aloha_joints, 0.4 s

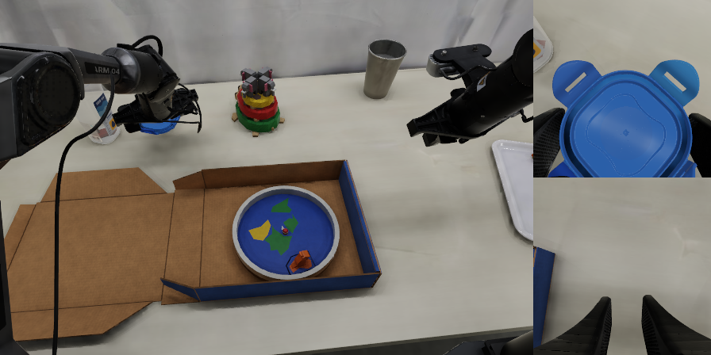R joints 5 81 -49 -1 38 -1, 319 -267 165, 41 5 -91, 13 -99 0, 21. L joints -16 129 -88 41 33 -72, 523 230 71, 52 24 -82, 41 -91 -2, 87. Camera -49 37 548, 63 -4 -78, -9 -100 -2
[-0.274, 2.246, -1.544, 0.722, 0.575, -1.249, 0.87, 0.085, 1.408, -0.848, -0.026, 0.656, -0.013, 0.21]

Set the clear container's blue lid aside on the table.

[-0.294, 2.288, -1.519, 0.849, 0.509, -1.386, 0.82, 0.085, 1.408, -0.848, -0.026, 0.656, -0.013, 0.22]
